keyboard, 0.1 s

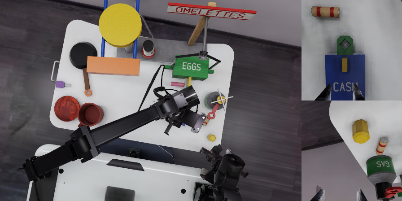R 258 871 -130, 25 86 43, -86 0 51, 34. L 114 913 -11, 33 92 -18, -48 0 -88, 25. Camera 999, 0 100 5, 100 0 0

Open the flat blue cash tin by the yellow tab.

L> d3 f7 s1
